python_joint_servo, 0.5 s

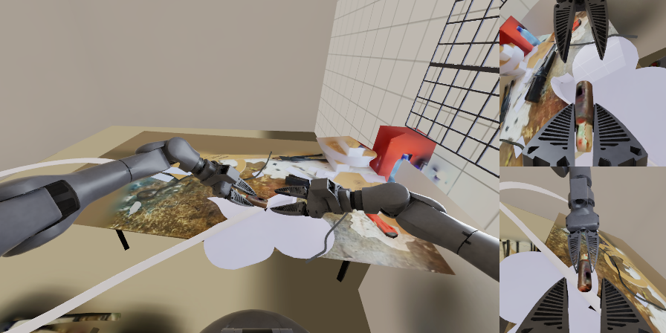R joints -54 -56 -30 -96 23 7 42, 434 -71 139, 43 83 -37, 87 -27 41, 61. L joints 12 42 66 -72 -8 -13 -57, 480 18 103, 18 -69 -70, -83 28 -49, 33. Base. Camera -119 26 599, 86 0 -50, 0 -100 1
right.servo_j([-0.935, -0.982, -0.526, -1.680, 0.400, 0.124, 0.735])
right.gripper.move(0.061)
left.servo_j([0.207, 0.734, 1.150, -1.259, -0.146, -0.234, -0.987])
left.gripper.move(0.033)
base.move(0.000, 0.000, 0.000)

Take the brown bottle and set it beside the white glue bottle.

right.servo_j([-1.149, -1.056, -0.206, -1.690, 0.616, -0.226, 0.556])
right.gripper.move(0.062)
left.gripper.move(0.000)
